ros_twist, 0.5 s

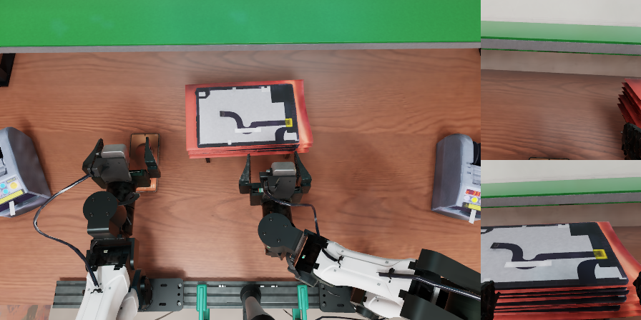R 270 -39 205, 99 5 -9, 5 -100 3, 95. L 303 272 204, 99 5 -9, 5 -100 1, 94. Camera 24 29 910, 33 0 -94, 1 -100 0

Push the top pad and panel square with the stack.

finished: true
